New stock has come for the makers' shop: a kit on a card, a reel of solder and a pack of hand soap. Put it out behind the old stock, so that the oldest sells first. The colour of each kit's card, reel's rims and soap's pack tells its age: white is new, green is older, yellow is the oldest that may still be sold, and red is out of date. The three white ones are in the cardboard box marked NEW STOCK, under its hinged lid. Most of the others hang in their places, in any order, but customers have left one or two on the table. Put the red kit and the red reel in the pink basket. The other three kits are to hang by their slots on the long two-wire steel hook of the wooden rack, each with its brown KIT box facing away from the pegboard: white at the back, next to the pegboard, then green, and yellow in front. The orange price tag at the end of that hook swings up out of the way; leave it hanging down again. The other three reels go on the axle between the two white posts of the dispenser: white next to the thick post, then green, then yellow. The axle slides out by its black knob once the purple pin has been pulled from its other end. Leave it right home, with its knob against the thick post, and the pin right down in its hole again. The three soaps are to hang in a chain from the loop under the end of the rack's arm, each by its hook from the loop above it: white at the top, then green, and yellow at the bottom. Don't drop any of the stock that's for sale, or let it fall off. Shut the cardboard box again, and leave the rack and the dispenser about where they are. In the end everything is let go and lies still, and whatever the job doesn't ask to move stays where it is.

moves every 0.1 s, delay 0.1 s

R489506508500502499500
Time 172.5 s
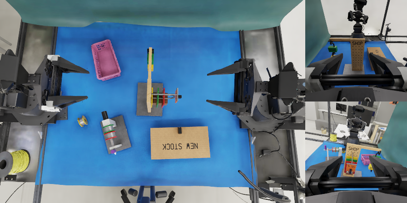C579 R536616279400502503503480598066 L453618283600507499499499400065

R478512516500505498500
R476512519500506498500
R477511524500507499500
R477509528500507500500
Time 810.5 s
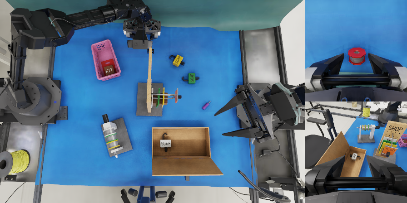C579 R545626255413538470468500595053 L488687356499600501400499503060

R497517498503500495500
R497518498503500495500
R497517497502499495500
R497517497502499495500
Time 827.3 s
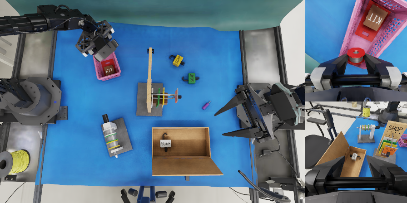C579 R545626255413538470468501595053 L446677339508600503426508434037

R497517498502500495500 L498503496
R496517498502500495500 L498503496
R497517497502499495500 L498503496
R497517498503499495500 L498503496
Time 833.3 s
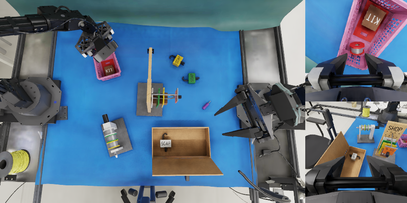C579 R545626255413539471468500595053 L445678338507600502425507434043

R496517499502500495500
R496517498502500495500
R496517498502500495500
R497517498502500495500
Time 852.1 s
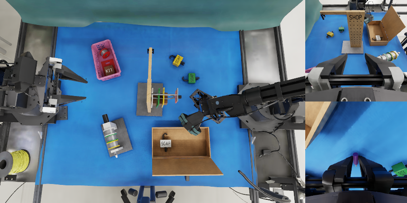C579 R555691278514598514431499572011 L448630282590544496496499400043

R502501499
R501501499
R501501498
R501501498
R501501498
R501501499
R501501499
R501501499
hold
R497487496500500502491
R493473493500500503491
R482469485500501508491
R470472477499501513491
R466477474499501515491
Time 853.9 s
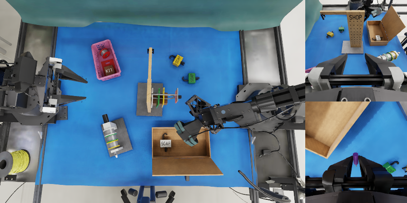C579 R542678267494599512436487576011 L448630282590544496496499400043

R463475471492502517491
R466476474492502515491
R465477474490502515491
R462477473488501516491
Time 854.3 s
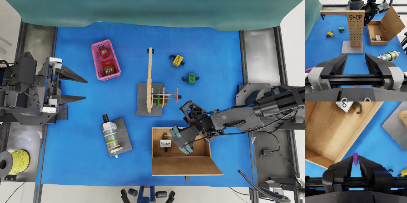C579 R532673259480598504441485579011 L448630282590544496496499400043

R467481478489501514491
R466484478489501514491
R463486476488501514491
R466487479490500512491
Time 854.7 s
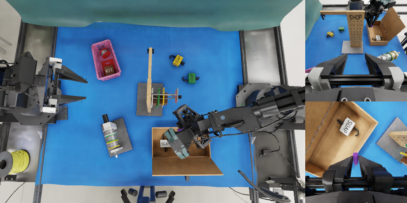C579 R521670251466594492444487582011 L448630282590544496496499400043

R466488478490501513491
R463488476489502514491
R467488479490502513491
R466487478491502514491
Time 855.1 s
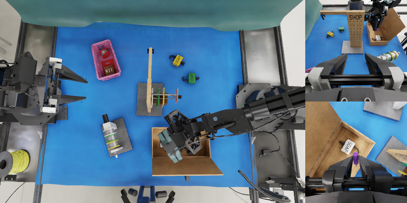C579 R511669245454587483448490585011 L448630282590544496496499400043

R463488474490503516491
R468487476492503514491
R467485477491504515491
R463482476490505517491
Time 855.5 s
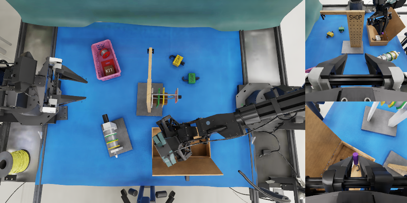C579 R502669239442578477453491588011 L448630282590544496496499400043

R470483481492504514491
R472481483493505512491
R470479482492506512491
R463469486491507518491
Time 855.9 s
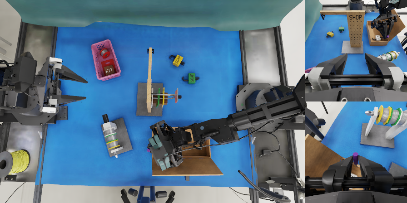C579 R493666234431568476460493592011 L448630282590544496496499400043

R460460490492507522491
R461457492491507521491
R463460492491507518491
R464460491491507518491
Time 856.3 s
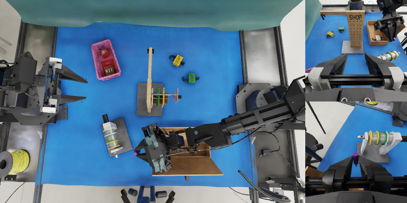C579 R481658232417551477470494595011 L448630282590544496496499400043

R464457492491509520491
R467459492492511521491
R470463493492512520491
R480474494494510515491
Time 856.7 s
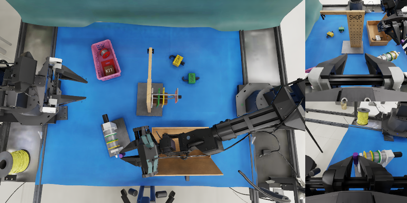C579 R470650231406532485484498599011 L448630282590544496496499400043

R487482496496507511491
R491488497497505508491
R493489497498505508491
R495487495499503507491
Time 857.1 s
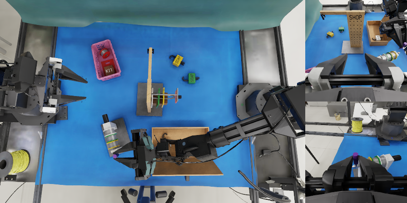C579 R467651232404525492492500600011 L448630282590544496496499400043

R496484494499501506491
R497482494499500505491
R497482495499500504491
R497481495499499504491
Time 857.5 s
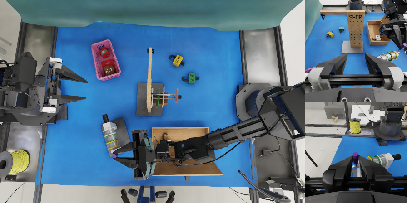C579 R466651232403524494494500600011 L448630282590544496496499400043

R497482495499499504491
R497482494499499504491
R497483495499499504491
R498482495499499504491
R498483495499499504491
R498483495499499504491
R498484495499499504491
R498483495499499504491
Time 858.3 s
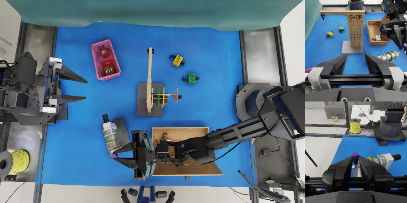C579 R466651231403524494493499600011 L448630282590544496496499400043

R498484495499499504491
R497484497499500504491
R498483496499500504491
R497483497499500504491
R498483495499499504491
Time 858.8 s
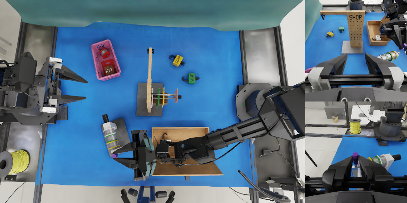C579 R466651232403524494494500600011 L448630282590544496496499400043

R498483495499499504491
R498483495499499504491
R498483495499499504491
R498483495499499504491
R498483496499500504491
R498483496499500503491
R498483495499499503491
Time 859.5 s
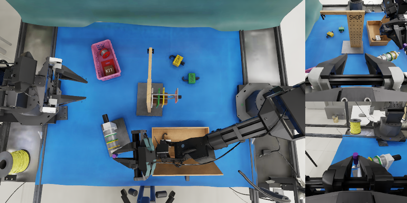C579 R466651232403524494494499600011 L448630282590544496496499400043

R497483495499499504491
R495473492499499504491
R494462490499499504491
R495463490498499504491
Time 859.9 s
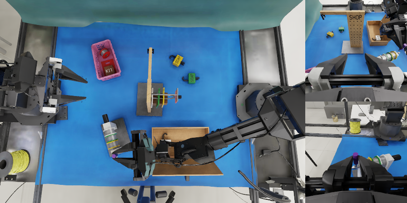C579 R466651231403525494494498600011 L448630282590544496496499400043

R497467491497499505491
R499473495498499506491
R500477497498499506491
R500480498498499506491
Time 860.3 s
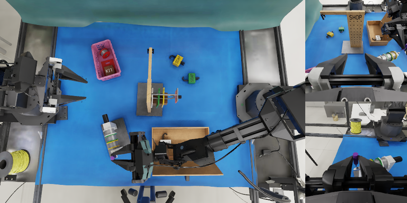C579 R465649230403525494493499600011 L448630282590544496496499400043

R501483499499500505491
R502488501499500504491
R502491501499500504491
R501492501499500504491
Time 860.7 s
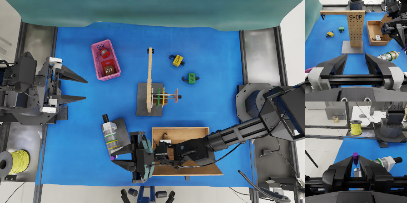C579 R466649230403523493493500600011 L448630282590544496496499400043

R501491500500500503491
R500490500
R500490499
R500489499
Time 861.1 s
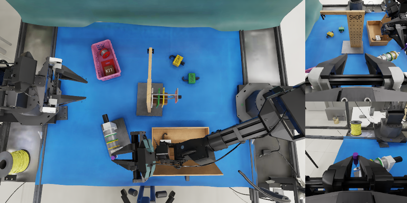C579 R466649230403522494494500600011 L448630282590544496496499400043

R500488499
R500489499
R500489499
R500489499
R500489499
R500490500
R500491500
R500491500
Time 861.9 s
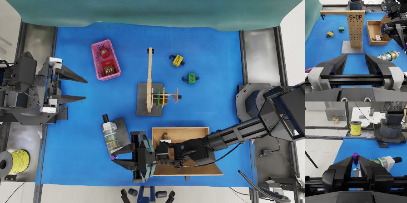C579 R466649230403522494494500600011 L448630282590544496496499400043

R500492500
R500492499
R500492500
R500492499
R500492500
R500492500
R500492500
R501492499
R500492500
R500494500
R500494500
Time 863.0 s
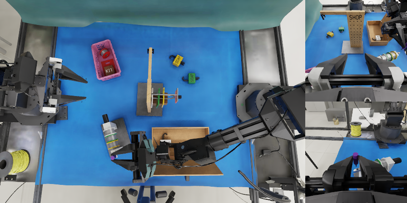C579 R466648230402521494494500600011 L448630282590544496496499400042

R500495500
R500495500
R499498501
R499501502499500502491
R498504502
R498508503
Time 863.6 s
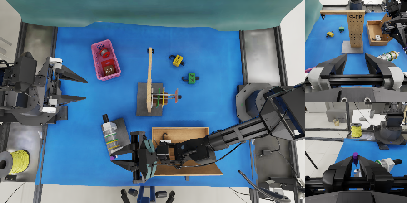C579 R465647230402518493493500600011 L448630282590544496496499400042

R499513504
R499515504
R499513504
R499511503
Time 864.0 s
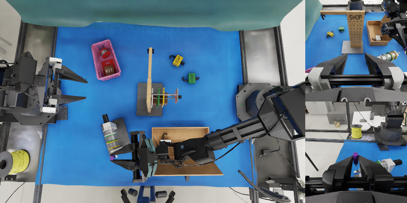C579 R465648230402518493493500600011 L448630282590544496496499400042

R500511502
R500513503
R500513503
R500511502
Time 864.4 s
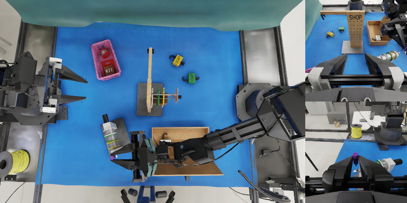C579 R465649230402518493493500600011 L448630282590544496496499400042

R500510503
R500510503
R500510503
R500509502
R500509502
R500509503
R500509502
R500510502
R500509502
R500509502
R500509503
R500508503
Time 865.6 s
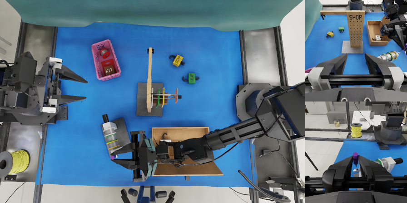C579 R465650231402518493493500600011 L448630282590544496496499400042

R499504502
R500503501
R500503500
R500503500
R500502501
hold
R500503500
R500503500
R500503501
R500503501
R500503500
hold
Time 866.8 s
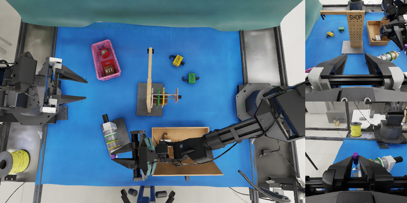C579 R465651231402519493493500600011 L448630282590544496496499400042

hold
R500502502500502499491
R500502502
hold
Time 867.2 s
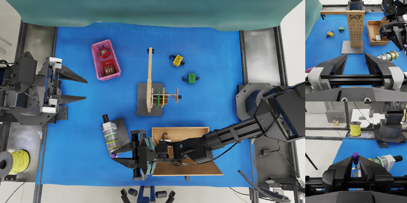C579 R465652232402520495495501600011 L448630282590544496496499400042

hold
hold
hold
R498500498
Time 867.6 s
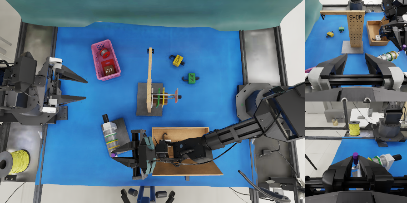C579 R465652232402520495495501600011 L448630282590544496496499400042

R496502498500500501491
R496502498
R496500498
R497503498
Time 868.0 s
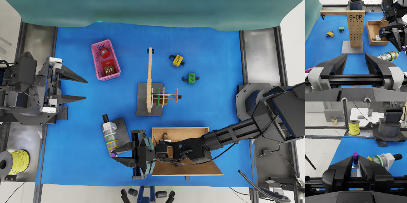C579 R465654232402520495495500600011 L448630282590544496496499400042

R497504498
R497503498
R497502498
R497500498
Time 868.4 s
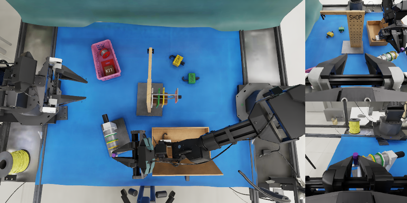C579 R465657232402520495495500600011 L448630282590544496496499400042

R497501498
R497499499
R497498498
R499500499
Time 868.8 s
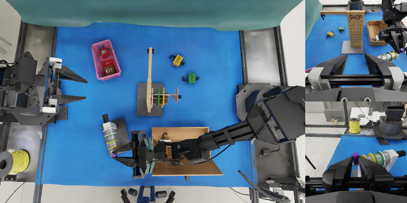C579 R465657232402520495495500600011 L448630282590544496496499400042

R501502500
hold
hold
hold
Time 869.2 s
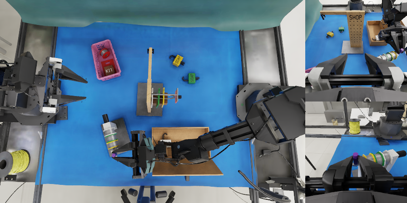C579 R464657231402519495495500600011 L448630282590544496496499400042

hold
R501502499
hold
R500501500500500499515
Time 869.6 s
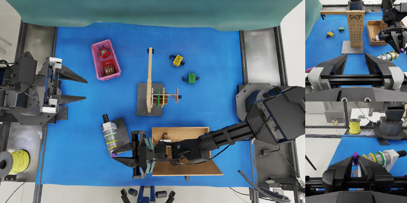C579 R465657231402519495495501600011 L448630282590544496496499400042

R500501500500500499515
R500501500500500499512
hold
hold
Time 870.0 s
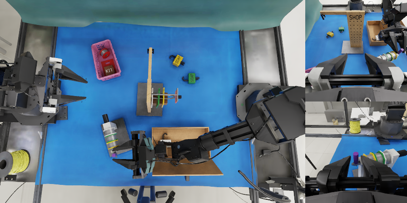C579 R465658231402519495495501600024 L448630282590544496496499400042

hold
hold
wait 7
R500490500500500500528
R500481500500500500528
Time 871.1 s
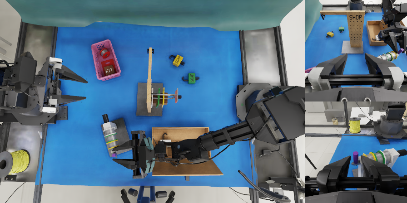C579 R465659231402521495495500600036 L448630282590544496496499400042

R501468496497500501517
R499459498494501501500
R501460490488499501500
R503464482482497501500
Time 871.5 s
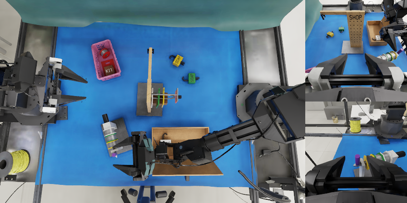C579 R466653230403523494495505600052 L448630282590544496496499400042

R505471479479496500500
R508475475479494498500
R510480476480494496500
R512485478481495494500
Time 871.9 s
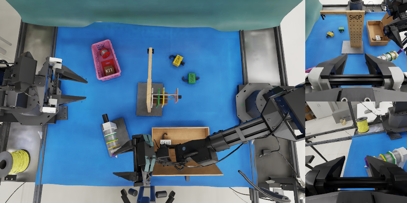C579 R468648224405526484492530595052 L448630282590544496496499400042

R514492482483496491500
R516497485484496489500
R516502490486498486500
R515504494487499485500
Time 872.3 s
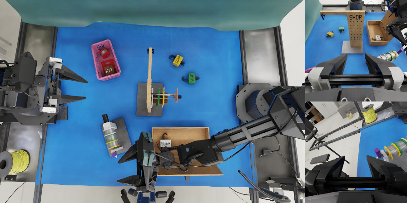C579 R472650219410535475495550586052 L448630282590544496496499400042

R514507498488500484500
R512509501489501484500
R507508505490503485500
R503506508490505486500
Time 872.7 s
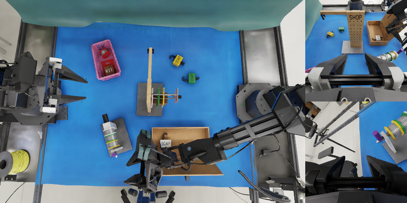C579 R477656218419550470509562578052 L448630282590544496496499400042

R504507506492505485500
R506509504494504483500
R503506503494506483500
R499503503494508486500
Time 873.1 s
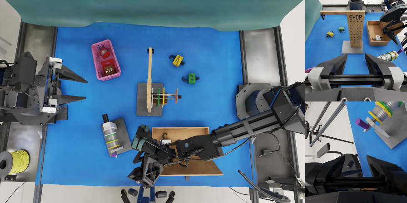C579 R480661220430564470529565570052 L448630282590544496496499400042

R497504505495510486500
R498506506496510485500
R502506508498511485500
R503504509498512485500
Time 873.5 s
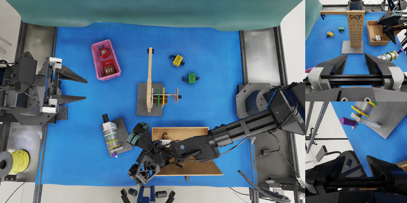C579 R481664222440575474550561561052 L448630282590544496496499400042

R507503509500513486500
R509502510501514486500
R513500511503515487500
R516498511504515488500
